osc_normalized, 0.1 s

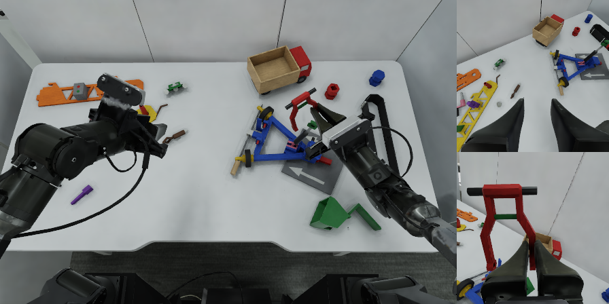R 360 -178 248, 88 46 -14, 48 -84 26, 7. L 289 149 315, 57 -35 -75, -50 -87 3, 33. Camera 2 -3 847, 40 2 -92, 1 -100 -2

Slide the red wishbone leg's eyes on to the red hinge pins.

[0.011, 0.048, -0.029, 0.031, 0.015, 0.038, 1.00, 0.021, -0.058, 0.001, -0.007, 0.006, -0.028, 0.35]
